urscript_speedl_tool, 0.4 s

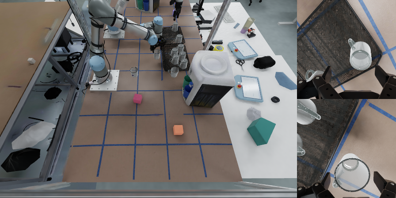R 72 913 1051, 0 100 0, -88 0 -47, 87. L 300 861 1512, -6 98 -16, 52 17 83, 87. Camera 1004, -2 88 48, 100 2 0

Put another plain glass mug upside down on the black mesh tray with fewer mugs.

speedl(in_tool([0.001, 0.001, 0.025, 0.00, 0.00, 0.00]), a=5) # right
rq_move(1) # right
speedl(in_tool([-0.006, -0.050, -0.014, 0.41, -0.18, 0.56]), a=5) # left
rq_move(0) # left
